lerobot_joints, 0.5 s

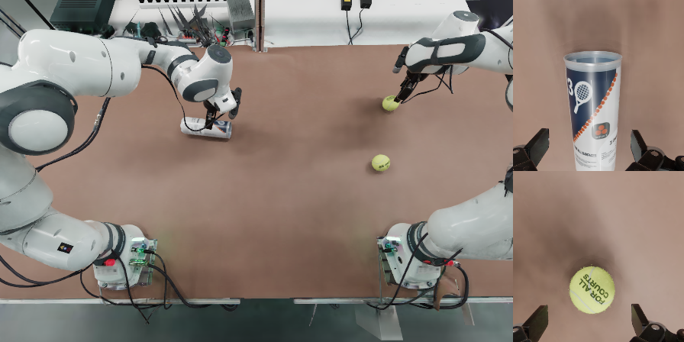R joints -7 25 -1 -112 1 137 -67, 616 -596 99, 0 0 -100, 87 -49 0, 86. L joints -21 26 -19 -111 26 126 42, 488 217 107, 3 26 -97, -99 13 0, 86. Camera -54 19 936, 35 1 -94, 0 -100 -1
{"right_j1.pos": -6.7, "right_j2.pos": 25.2, "right_j3.pos": -0.6, "right_j4.pos": -112.4, "right_j5.pos": 0.7, "right_j6.pos": 137.3, "right_j7.pos": -66.8, "right_grip.pos": 100, "left_j1.pos": -20.9, "left_j2.pos": 25.6, "left_j3.pos": -19.0, "left_j4.pos": -111.2, "left_j5.pos": 26.1, "left_j6.pos": 125.7, "left_j7.pos": 42.4, "left_grip.pos": 100}

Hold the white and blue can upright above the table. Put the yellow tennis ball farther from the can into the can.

{"right_j1.pos": -6.4, "right_j2.pos": 29.3, "right_j3.pos": -0.5, "right_j4.pos": -111.7, "right_j5.pos": 0.7, "right_j6.pos": 140.7, "right_j7.pos": -66.3, "right_grip.pos": 100, "left_j1.pos": -20.7, "left_j2.pos": 28.4, "left_j3.pos": -17.6, "left_j4.pos": -112.9, "left_j5.pos": 28.2, "left_j6.pos": 130.0, "left_j7.pos": 41.1, "left_grip.pos": 100}
